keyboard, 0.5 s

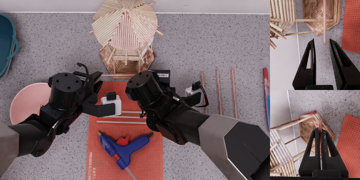R 76 784 282, 8 66 75, 1 75 -66, 3. L -81 765 266, 40 59 70, 0 76 -65, 24. Camera 857, 2 95 30, 100 -2 0

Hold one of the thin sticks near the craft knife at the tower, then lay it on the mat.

R> a10 r1 w2 x3
